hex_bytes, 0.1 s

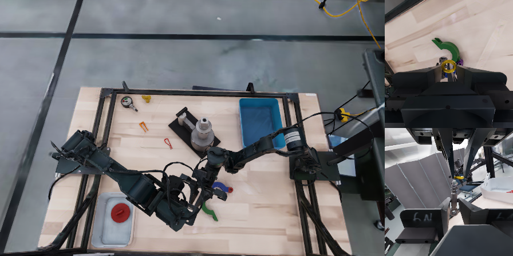R 8 865 101, -48 -2 -88, -82 37 44, 15. L -35 819 84, 40 92 -4, -83 38 40, 21. Camera 1031, 1 91 42, 100 -1 0

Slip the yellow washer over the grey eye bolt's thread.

7F580D81F8058127FFFFF800800800800800800FFF
